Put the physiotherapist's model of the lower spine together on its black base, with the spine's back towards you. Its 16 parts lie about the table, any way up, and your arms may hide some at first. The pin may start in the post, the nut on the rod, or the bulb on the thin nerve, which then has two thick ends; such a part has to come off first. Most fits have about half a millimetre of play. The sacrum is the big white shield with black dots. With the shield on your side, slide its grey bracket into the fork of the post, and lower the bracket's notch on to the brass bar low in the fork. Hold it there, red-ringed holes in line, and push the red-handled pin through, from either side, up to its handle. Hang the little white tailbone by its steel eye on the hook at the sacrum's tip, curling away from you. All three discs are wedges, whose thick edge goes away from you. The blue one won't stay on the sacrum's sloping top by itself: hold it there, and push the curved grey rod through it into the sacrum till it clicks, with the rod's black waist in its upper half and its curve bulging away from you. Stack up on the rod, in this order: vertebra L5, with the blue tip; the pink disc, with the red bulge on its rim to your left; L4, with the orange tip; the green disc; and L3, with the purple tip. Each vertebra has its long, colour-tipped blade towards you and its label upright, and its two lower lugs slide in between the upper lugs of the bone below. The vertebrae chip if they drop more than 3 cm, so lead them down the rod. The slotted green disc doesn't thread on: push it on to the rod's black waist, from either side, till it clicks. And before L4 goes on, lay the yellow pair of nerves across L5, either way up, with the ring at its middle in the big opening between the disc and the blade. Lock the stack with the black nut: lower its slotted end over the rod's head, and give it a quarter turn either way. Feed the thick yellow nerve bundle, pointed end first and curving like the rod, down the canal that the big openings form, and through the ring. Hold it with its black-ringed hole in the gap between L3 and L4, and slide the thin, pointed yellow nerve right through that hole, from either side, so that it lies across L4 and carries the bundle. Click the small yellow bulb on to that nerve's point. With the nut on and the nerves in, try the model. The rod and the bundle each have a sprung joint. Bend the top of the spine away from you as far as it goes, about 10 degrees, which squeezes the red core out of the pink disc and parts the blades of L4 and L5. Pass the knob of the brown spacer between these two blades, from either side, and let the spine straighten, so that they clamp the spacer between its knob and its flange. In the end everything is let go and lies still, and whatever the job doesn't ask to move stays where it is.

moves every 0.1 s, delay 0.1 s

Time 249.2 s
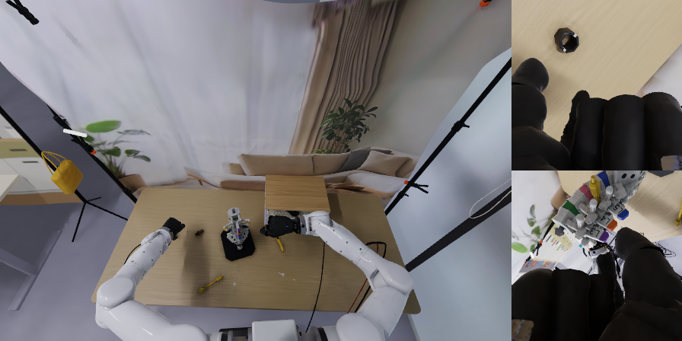C548 R517740375445584499583555492016e622714310 L395793399484599504511498599044e398701294

L497515507499495505500e509512509
L498511505499496503500
L499508504499497502500
L498507504500497502500
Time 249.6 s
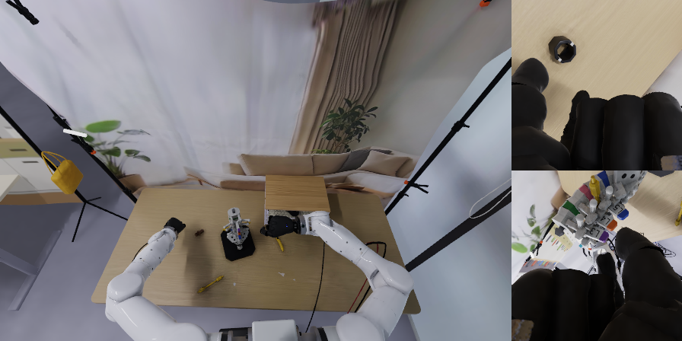C548 R517740375445584499583555492016e622714310 L394797401478598501505500600044e402705298

L498507504500497502500
L499507503499497502500
L499507503499497502500
Re502495501 L499507504500498502500
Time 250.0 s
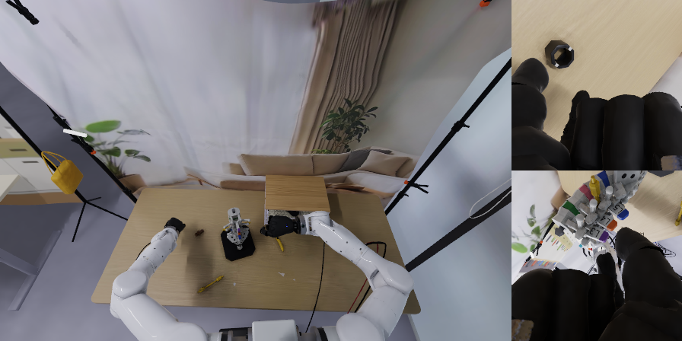C548 R517740375445584499583555492016e622713311 L393800402476597500501501600044e403706301

Re502495501 L500504502
L500502501
hold
hold
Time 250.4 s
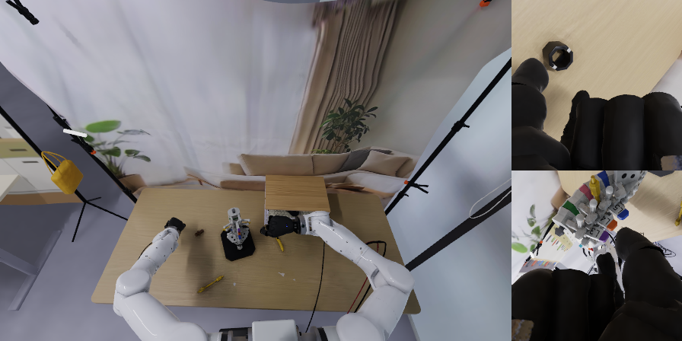C548 R517740375445584499583555492016e622712311 L392801403474597500500500600044e405708302

L502501500
L502501500
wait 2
L493511500
L484522500
L481527498
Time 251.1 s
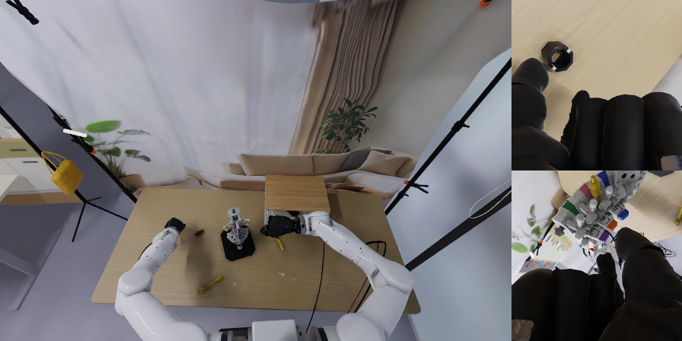C548 R517740375445584499583555492016e622712311 L390805403475597500501500600044e407710303

L484526498
L491519499
L494513499
L500506500500499501492
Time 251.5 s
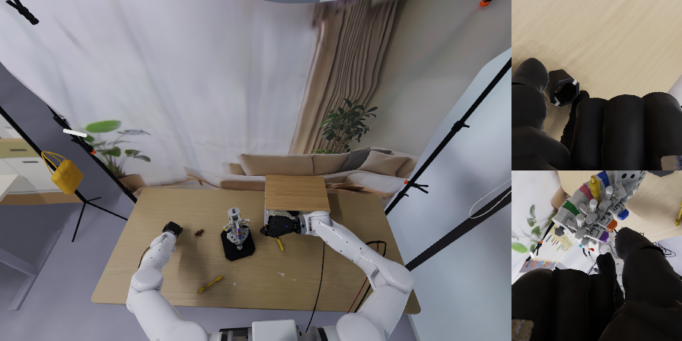C548 R517740375445584499583555492016e622712311 L386813403475597500500500600044e411716305

L504503500500499501492
L506502500500500500487
L506502501500500499491
L504502501500500500487
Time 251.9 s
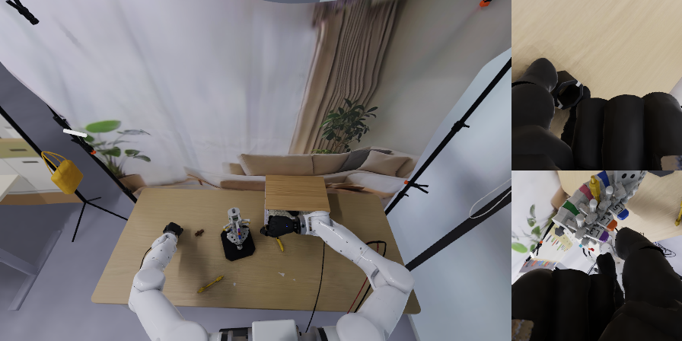C548 R517740375445584499583555492016e622712311 L387814403474597500499500600030e412717306

L502501500499500500490
L500501499499500500492
L500501499500500500492
L500501499500500500492
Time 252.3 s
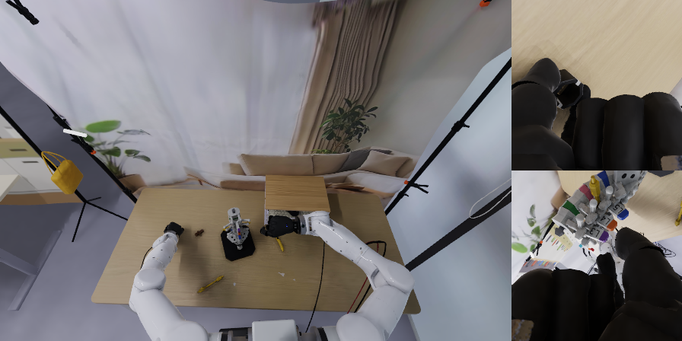C548 R517740375445584499583555492016e622712311 L388814403474597500499500600029e412717306

hold
hold
L501489499
L501477499
L500469502
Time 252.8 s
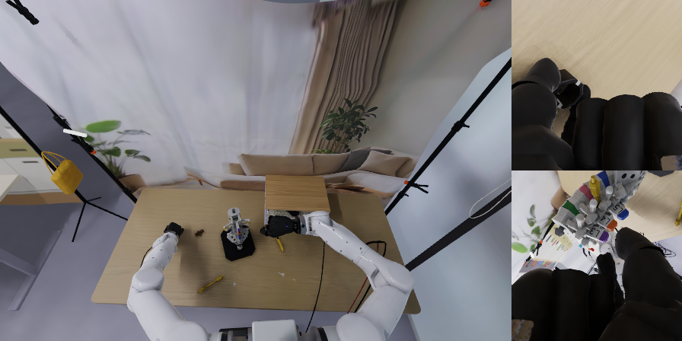C548 R517740375445584499583555492016e622712311 L388811402474597498499501600029e410715305

L500470503
L501482502
L501492502
hold
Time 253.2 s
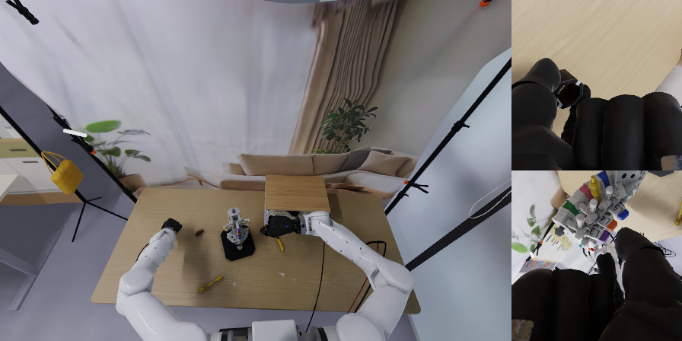C548 R517740375445584499583555492016e622712311 L388803403475597499499501600029e406709302

hold
hold
hold
hold
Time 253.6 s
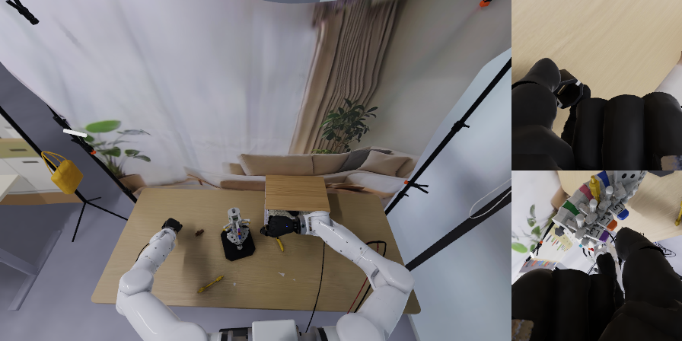C548 R517740375445584499583555492016e622712311 L388803403474597499499501600029e405708302

hold
L509488499500504501490
L520477499500508501490
L531465500501512500490
L537459499502514500490
L540456498502515500490
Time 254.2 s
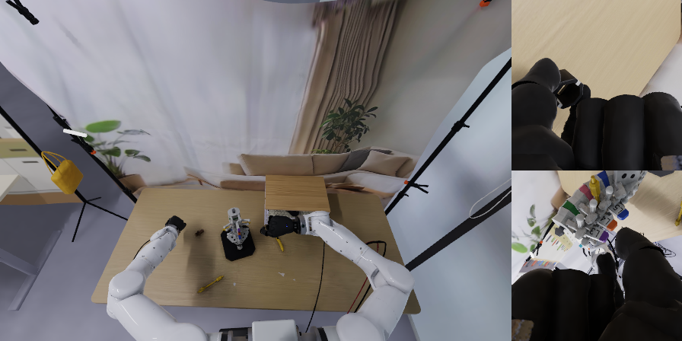C548 R517740375445584499583555492016e622712311 L398791402472596504515500599029e401702298

L541457498501515499490
L541457499501515500490
L540457499502515500490
L541457499502516500490
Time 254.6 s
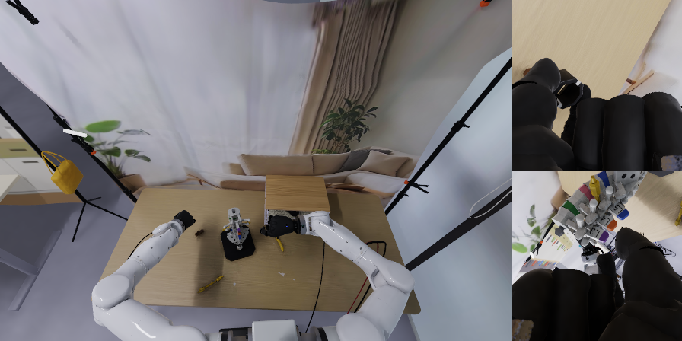C548 R517740375445584499583555492016e622712311 L414775402473596510536500593029e397694293

L541458499502516500490
L543458500502516500490
L544459499502516500490
L544459499502517500490
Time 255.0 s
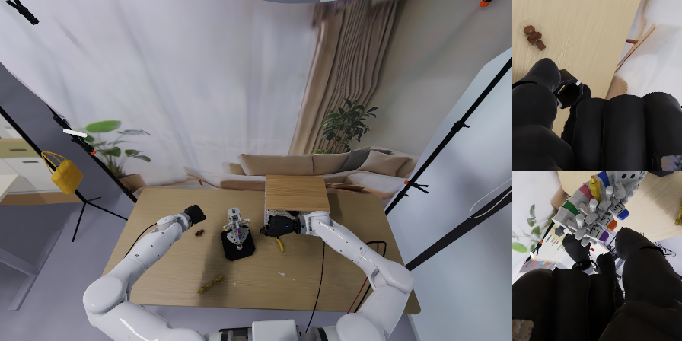C548 R517740375445584499583555492016e622712311 L431759401476595517556499583029e396689292

L545460499502517500490
L546461499502517500490
L546462498502518501490e506494510
L547464498502518501490e508494512
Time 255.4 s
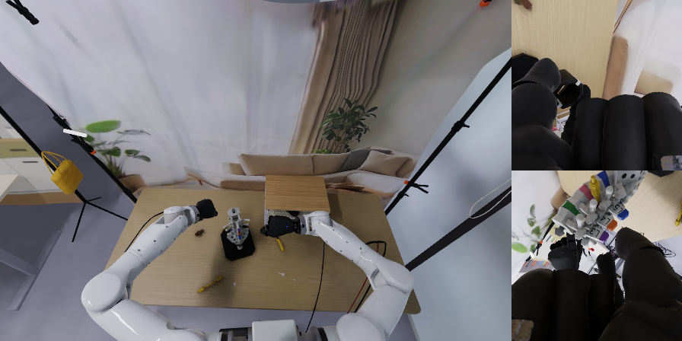C548 R517740375445584499583555492016e622712311 L448744400479595524575500566029e398685294

L548465498502518500490
L548467498502519500490
L547466500502518500490
L536476500502513501490
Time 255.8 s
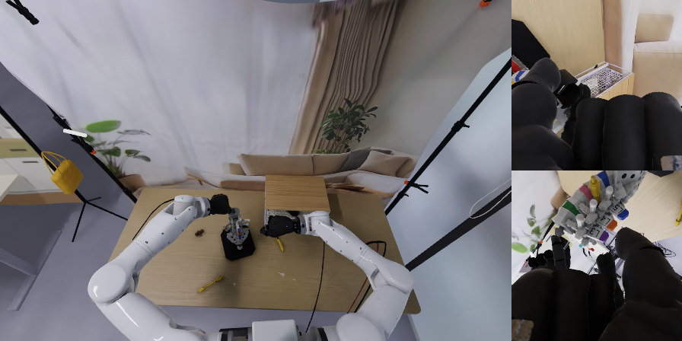C548 R517740375445584499583555492016e622712311 L468732399486594531590499544029e402682300

L524485501502509500490
L516492500500506500490
L513493501500505500490
L511493501501504500490
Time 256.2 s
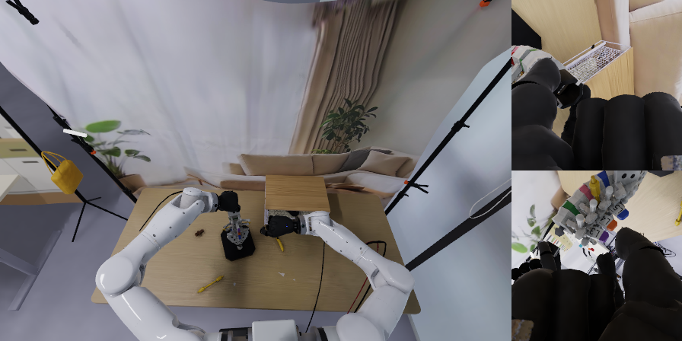C548 R517740375445584499583555492016e622712311 L476727400489594533594499534029e406680304

L506496501
L503501501
L502505501
L502507501499501500490
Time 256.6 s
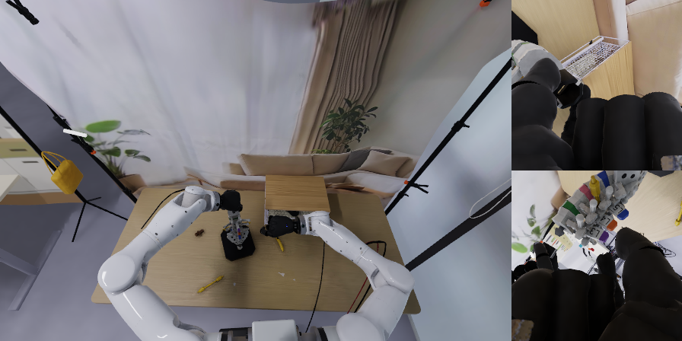C548 R517740375445584499583555492016e622712311 L477727400489593534594499533029e407679306

L502509500
L502508501
L501506501
L501503501
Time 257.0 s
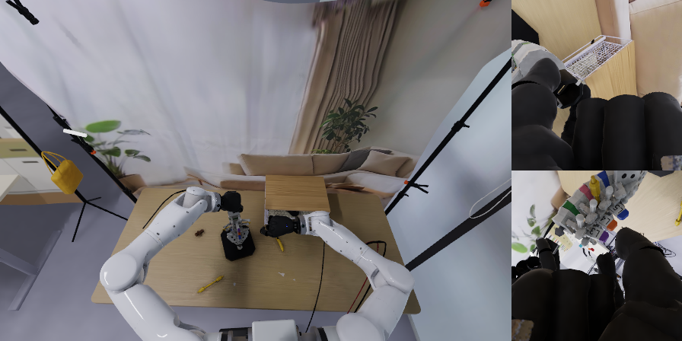C548 R517740375445584499583555492016e622712311 L478729400489594534595499532029e407680306

hold
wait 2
L501503500500501500490
L501506500
L501507501
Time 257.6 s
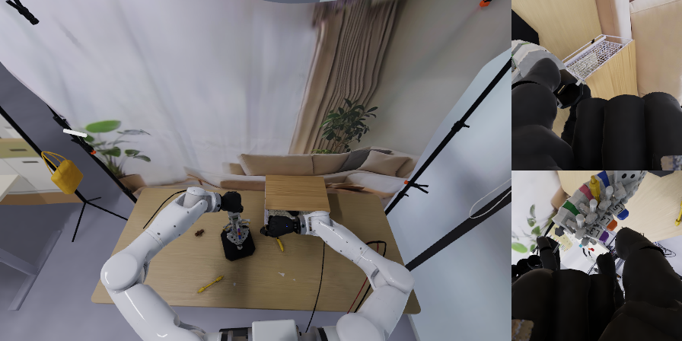C548 R517740375445584499583555492016e622712311 L478730400489593534595499531029e407680307

L500507501
L500507500
L500507500
L500508500
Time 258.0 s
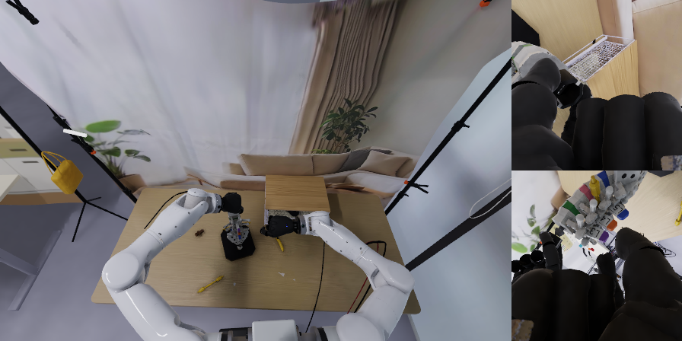C548 R517740375445584499583555492016e622712311 L478733401489593534595500531029e407681307

L500507500
L500507500
L500507501
L500507501
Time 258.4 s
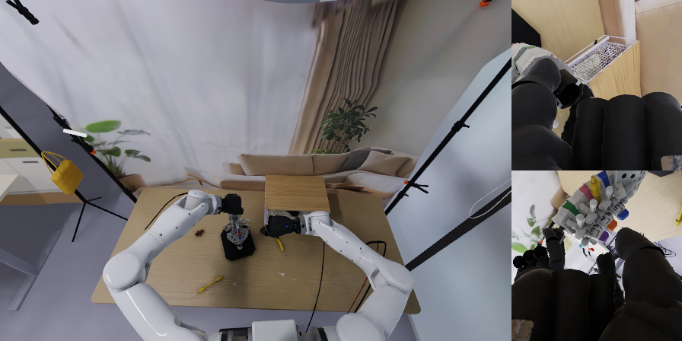C548 R517740375445584499583555492016e622712311 L478736401489593534595499531029e408682307

L500507501
L500507501
L500508500
L500505500
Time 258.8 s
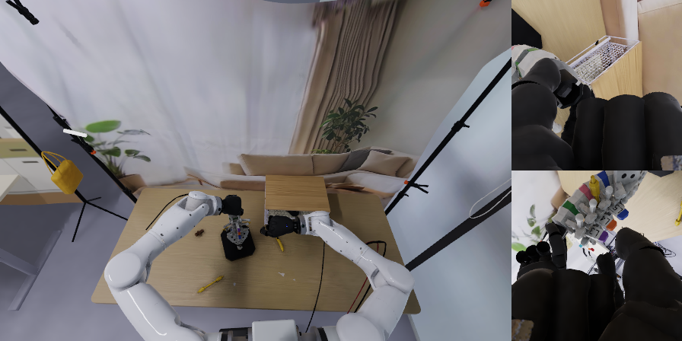C548 R517740375445584499583555492016e622712311 L478738401489593534595499531029e408683308

L500502500
L500502500
L500502499
L500502499
L500502499
L500502499
L500502499
L500502499
L500502499
L500502499
L500502499
L500502499
L500502499499496500490
L499501499499490499490
L500501499499488499490
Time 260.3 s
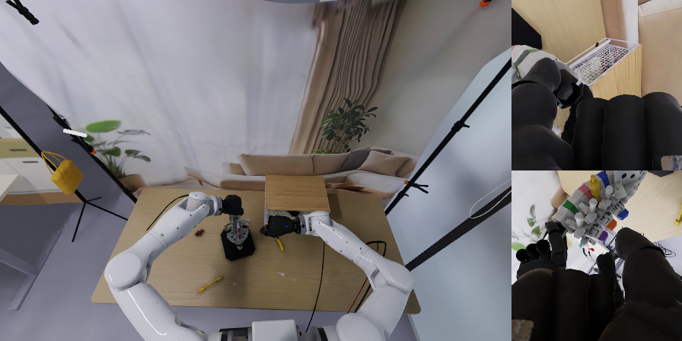C548 R517740375445584499583555492016e622712311 L478738402488594533592499538029e407683307

L500501498499488499490
L501501498499488499490
L501501498499488499490
L501500498500488499490
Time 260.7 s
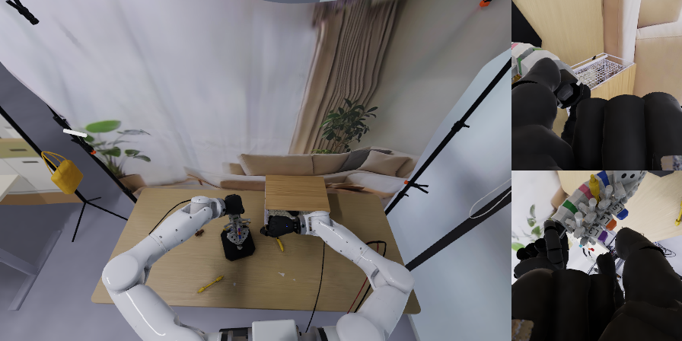C548 R517740375445584499583555492017e622712311 L478738402484594529584498555029e406684306

L501500498500488499490
L501501498500488499490
L500500498500488499490
L501500498500488499490
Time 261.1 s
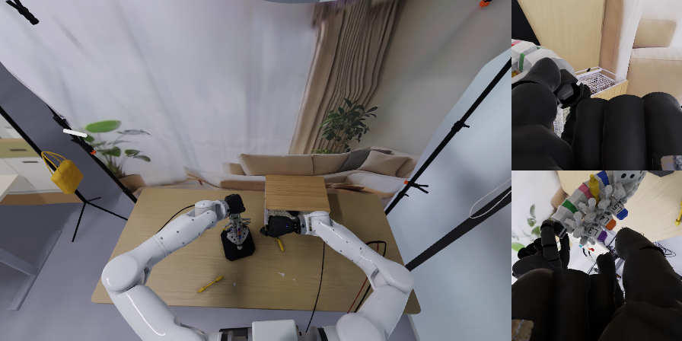C548 R517740375445584499583555492017e622712311 L477738402480595525572497570029e406684306

L502500498501488499490
L502500498501488498490
L502501498500487498490
L502501498500487499490
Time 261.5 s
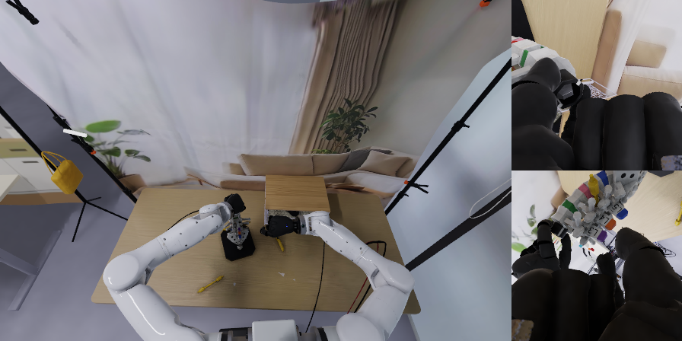C548 R517740375445584499583555492017e622712311 L477738402477595522557494582028e407685307

L502500497500488499490
L502500497500488498490
L502500498500488498490
L502501498500488499490
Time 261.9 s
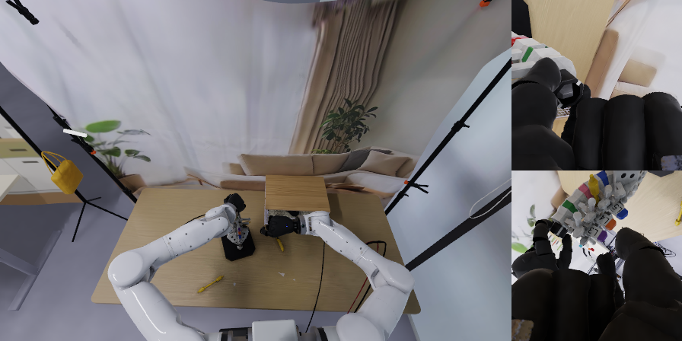C548 R517740375445584499583555492017e622712311 L477738401475595518540493591028e410685310

L502501498500488499490
L502500498500488498490
L502501498500487498490
L503501498500487498490
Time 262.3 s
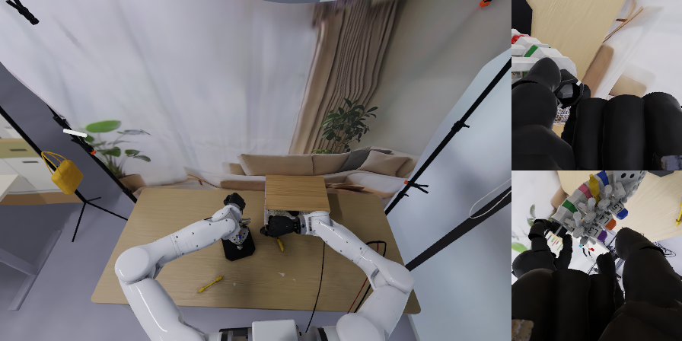C548 R517740375445584499583555492017e622712311 L477738401474595514522491597028e414685314

L503501499499488498490
L501501499499488499490
L501500499500487499490e513505509
L501500499500487498490e513505509
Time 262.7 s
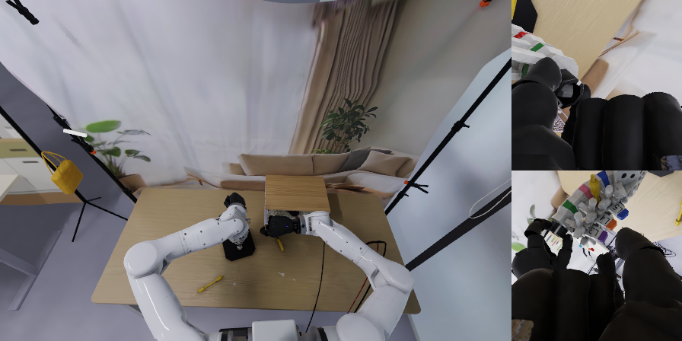C548 R517740375445584499583555492017e622712311 L477738400473596510504491600028e419685318

L502501499500487497490
L501500500500487498490
L501500500500487499490
L500500499500487499490
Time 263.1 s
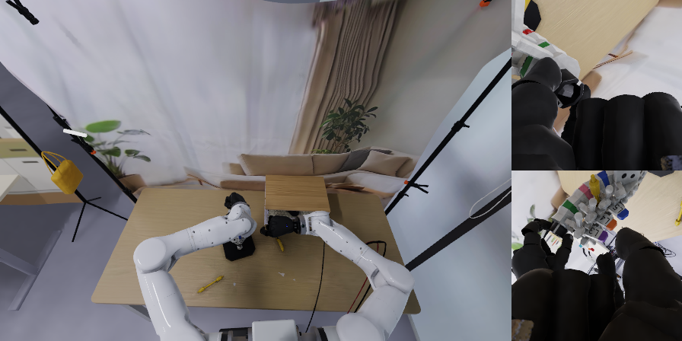C548 R517740375445584499583555492017e622712311 L477738400474597505485491598028e424685321

L500500499500487499490
L500500499500487499490
L501500499500488499490
L500500500500493499490
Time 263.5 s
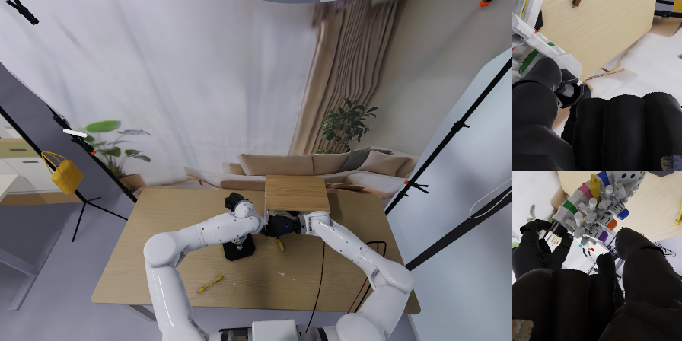C548 R517740375445584499583555492017e622712311 L477738400475597501467490594028e430684324

hold
hold
hold
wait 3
L500500500500500500514
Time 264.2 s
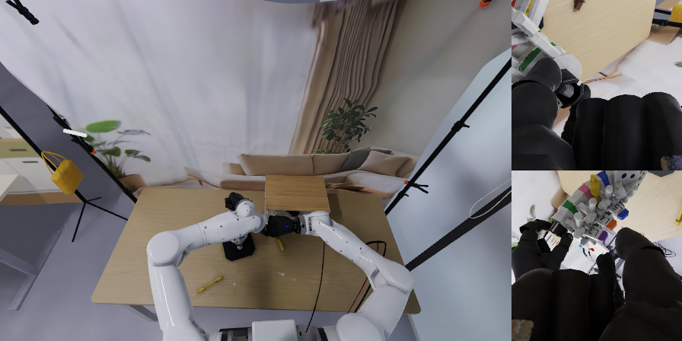C548 R517740375445584499583555492017e622712311 L477738400476597501465491593028e432684325

hold
L500500500500500500494
L501498501501501500490
L501497501
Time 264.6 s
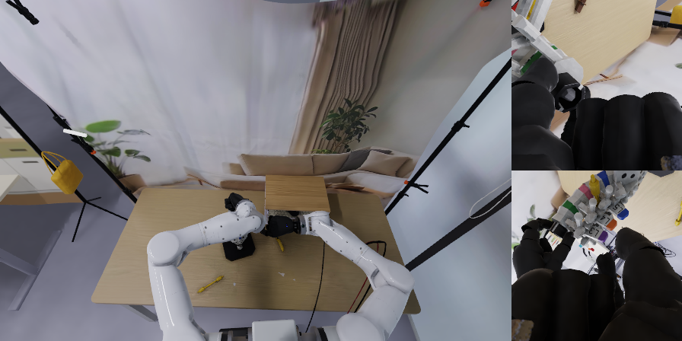C548 R517740375445584499583555492017e622712311 L477739399475597500465491593029e432684325

L501497501
L501497502
L501498502
L498496501501500500512
L496495499501500499512
L498489499501500499505
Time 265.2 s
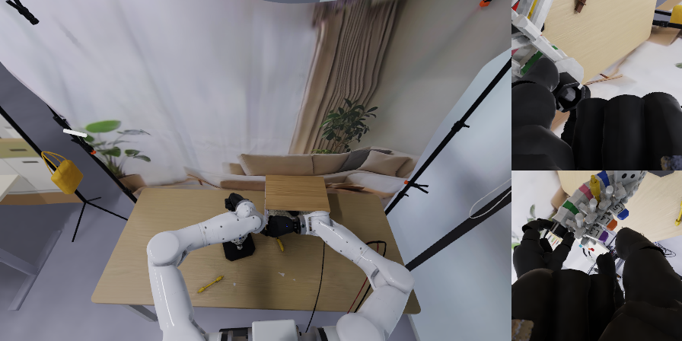C548 R517740375445584499583555492017e622712311 L476739399475597500465492593034e431683325

L502482501
L506475502
L508472502e506480499
L507472502e507478498
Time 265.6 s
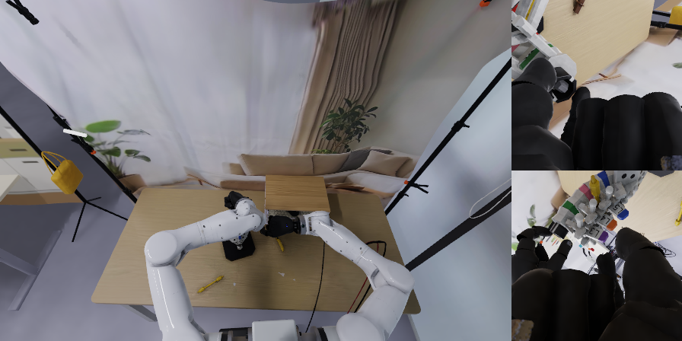C548 R517740375445584499583555492017e622712311 L478733398476597498465493593035e432680324

L505473504
L502483503
L501492502
L500496502
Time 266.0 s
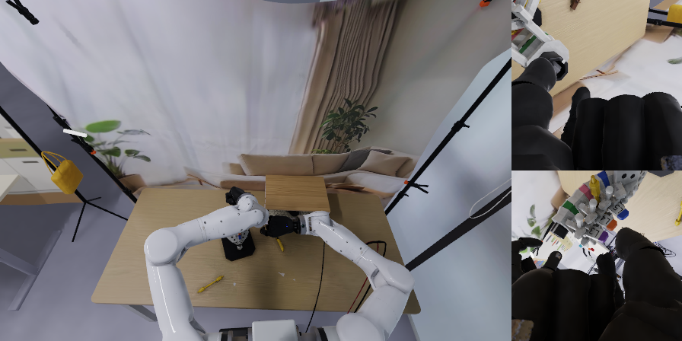C548 R517740375445584499583555492017e622712311 L479727398476597500465492593035e433675324

L500496502
L500496502
L500496502
L500496502
L500497502
L500498501
hold
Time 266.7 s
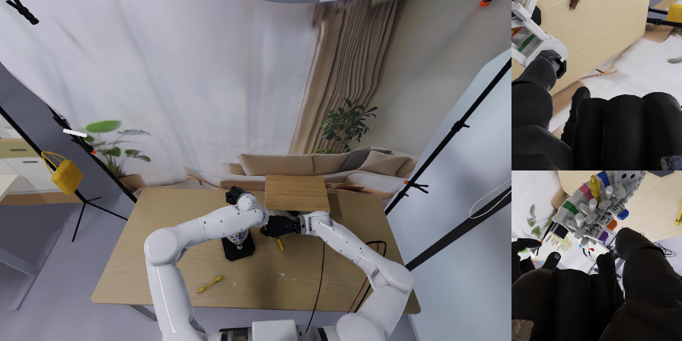C548 R517740375445584499583555492017e622713311 L479726399476597500465491593035e433675324

hold
R490510495497504498514
R481521491493508497514
R484517489495504499507
R482517488495504499500
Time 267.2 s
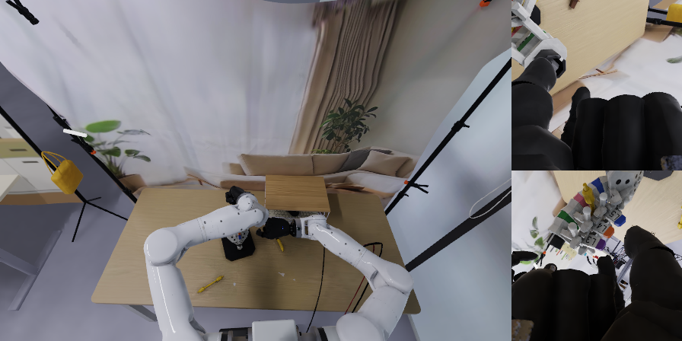C548 R512745373447585498584552482028e622714310 L479726399476597500465491593035e433675324

R478521489493507498500
R473526483491506497500
R482518488494504498500
R481517488494504499500
